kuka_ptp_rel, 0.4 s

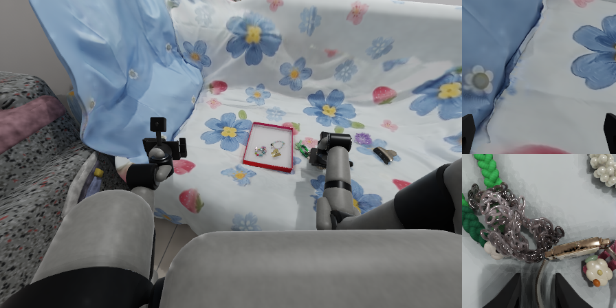R joints -4 -3 20 -96 -15 71 -13, 570 -328 24, 46 -12 -88, -27 -96 -1, 23. L joints 23 19 14 -141 17 46 -2, 540 272 181, 93 1 -37, 1 -100 0, 89. Torso joints 302. Base. Camera 60 62 617, 69 -1 -72, -1 -100 1

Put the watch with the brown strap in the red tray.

R: PTP_REL {A1 -0.02, A2 -0.19, A3 0.21, A4 0.50, A5 -0.03, A6 -1.06, A7 0.28}
R: GRIP(23.5)
